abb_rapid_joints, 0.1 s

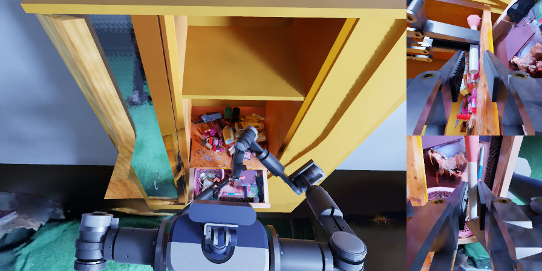R joints -35 90 42 -87 45 121 140, 421 -94 54, 1 -1 -100, -99 -17 -1, 11. L joints 69 74 156 95 -130 20 5, 402 -54 45, 70 -71 -10, -17 -3 -98, 23. Camera -128 37 1254, 56 3 -83, 7 -100 1
T_ROB_R: MoveAbsJ [-35.2,89.7,42.0,-86.6,44.6,120.5,139.6], vmax, fine, tool0;
T_ROB_R: g_MoveTo 10.7;
T_ROB_L: MoveAbsJ [69.5,73.9,156.4,95.0,-129.7,19.6,4.9], vmax, fine, tool0;
T_ROB_L: g_MoveTo 22.6;

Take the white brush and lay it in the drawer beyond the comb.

T_ROB_R: g_MoveTo 3.5;
T_ROB_L: MoveAbsJ [70.2,74.0,156.7,95.7,-129.4,20.2,5.1], vmax, fine, tool0;
T_ROB_L: g_MoveTo 23.7;
